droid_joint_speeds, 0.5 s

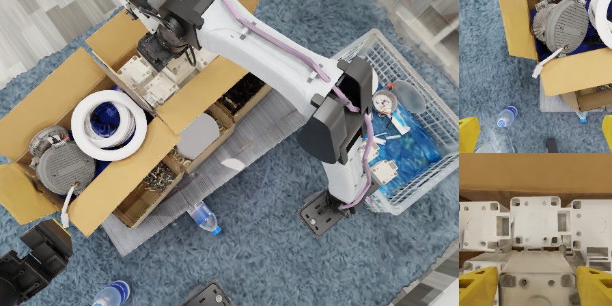R joints 16 121 118 -60 2 5, 494 -99 432, 45 8 -89, 17 -99 -1, 60. L joints 12 77 99 -84 5 12, 276 275 560, 47 1 -88, -1 -100 -2, 94. Camera 148 -3 996, 15 -11 -98, -61 -79 0

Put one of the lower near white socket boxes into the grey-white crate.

[-0.36, -0.59, -0.34, -0.28, -0.19, -0.35, 0.79, 0.00, 0.00, 0.00, 0.00, 0.00, 0.00, 0.00]
